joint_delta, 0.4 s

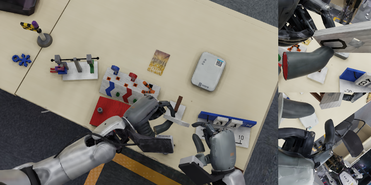R joints -10 -11 32 -103 37 0 -4, 360 -52 257, 7 81 -58, 64 41 65, 21, tips -44 150 33, -12 171 84, -19 121 31, -40 123 35, -59 115 34. L joints -7 -1 -35 -95 -36 5 15, 381 16 198, 28 -75 -60, -95 -11 -31, 8, tips 45 -121 79, 40 -140 115, 16 -111 61, -1 -116 67, -23 -112 66. Camera 140 -5 1228, 25 13 -96, 47 -88 0

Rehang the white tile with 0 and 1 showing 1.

R452459527512572473411503t500500500i500499500r500500500 L490514481501515517511492t500500500i500500500
